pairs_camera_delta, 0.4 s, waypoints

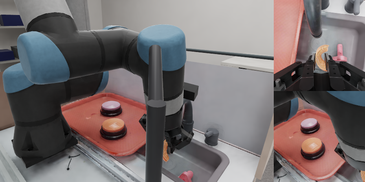R 74 140 469, 12 76 64, 84 27 -48, 19. Camera 404, 0 -93 -36

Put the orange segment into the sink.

position x=+3 y=+13 z=+11 rotation rx=-0.1 ry=+0.2 rz=-0.1 grip=-19
